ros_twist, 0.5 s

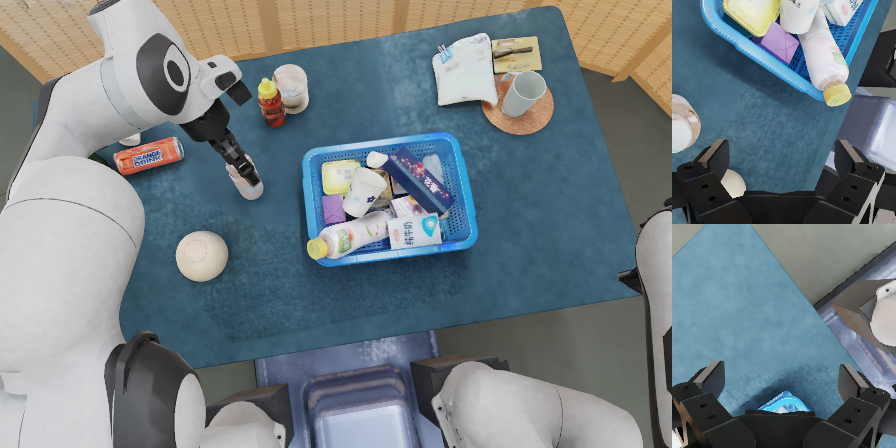R 213 -441 369, 1 0 -100, -76 65 -1, 85. L 480 137 273, -39 -30 -87, -77 -40 49, 78. Camera 152 25 1044, 25 -4 -97, -16 -99 0

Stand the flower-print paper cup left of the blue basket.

right_twist: {linear: {x: 0.000, y: 0.000, z: 0.000}, angular: {x: 0.00, y: 0.00, z: 0.00}}
right_gripper: {position: 0.085}
left_twist: {linear: {x: -0.019, y: -0.122, z: -0.041}, angular: {x: 0.09, y: -0.31, z: 0.21}}
left_gripper: {position: 0.078}
